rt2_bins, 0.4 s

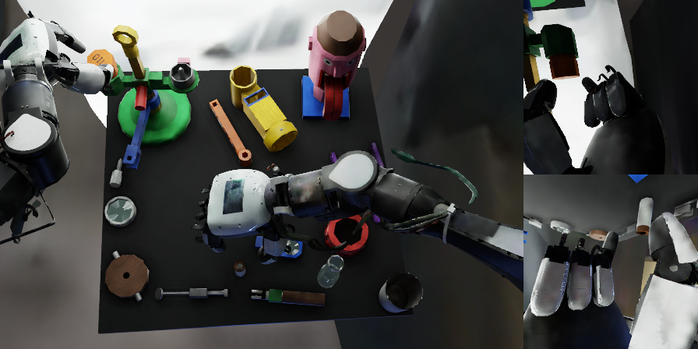R 350 18 54, -68 18 -71, -25 -97 0, 48, tips 41 103 63, 44 29 70, 24 70 -1, 38 69 -17, 50 68 -32. L 610 232 185, 58 -62 -53, 72 69 -1, 42, tips 22 -101 77, 22 -32 79, 20 -72 15, 37 -71 4, 53 -69 -8. Camera 150 -3 854, 37 -2 -93, -3 -100 0

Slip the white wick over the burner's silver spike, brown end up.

0 122 130 121 128 127 128 165 129 123 127 128 133 127 128 128 128 128 128 128 128 128 128 124 132 140 128 128 127 127 128 128 128 128 128 128 128 128 128 128 128 128 128 128 128
